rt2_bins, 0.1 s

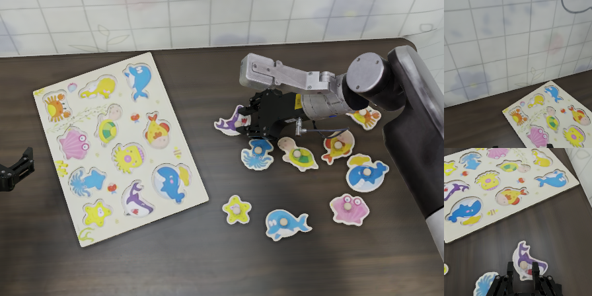R 528 -49 42, 13 69 -71, 98 -19 0, 26. L 463 318 160, 78 -24 -58, -30 -95 -1, 69. Camera 163 23 978, 32 -3 -95, -8 -100 0

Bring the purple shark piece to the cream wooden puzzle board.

0 129 130 125 128 128 128 162 128 128 128 128 128 128 0
